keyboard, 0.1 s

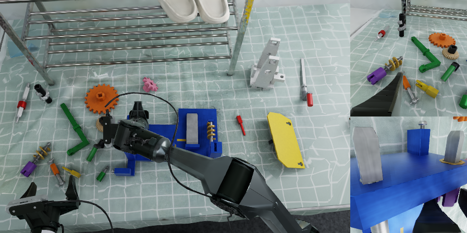R -108 811 362, 2 84 54, 1 -54 84, 36. L -324 765 168, -14 35 92, 98 -4 17, 95. Camera 899, -1 90 43, 100 1 0

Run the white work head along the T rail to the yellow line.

R> d7 r1 k3 j2
